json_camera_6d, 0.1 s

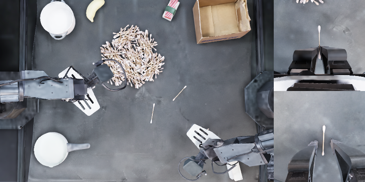R 234 163 837, 1 3 100, -78 -63 3, 22. L -178 12 785, -2 5 100, 60 80 -3, 0. Camera 858, -1 -5 -100
{"right": {"position": [0.234, 0.163, 0.837], "rotation": [-0.627, 0.779, -0.017, -0.779, -0.627, 0.033], "gripper": 0.022}, "left": {"position": [-0.178, 0.012, 0.785], "rotation": [0.803, -0.595, 0.047, 0.596, 0.802, -0.031], "gripper": 0.000}}

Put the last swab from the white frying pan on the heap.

{"right": {"position": [0.234, 0.163, 0.836], "rotation": [-0.628, 0.778, -0.018, -0.778, -0.627, 0.033], "gripper": 0.023}, "left": {"position": [-0.127, -0.060, 0.783], "rotation": [0.692, -0.721, 0.041, 0.722, 0.691, -0.038], "gripper": 0.000}}
